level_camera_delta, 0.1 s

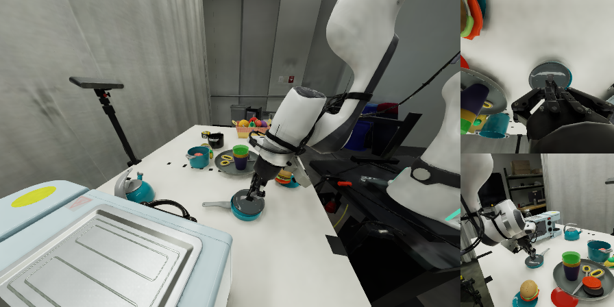R 71 348 320, -29 96 4, -16 -1 -99, 11. Camera 399, 0 49 87, 100 0 0

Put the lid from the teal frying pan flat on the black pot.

R502493499500499499489
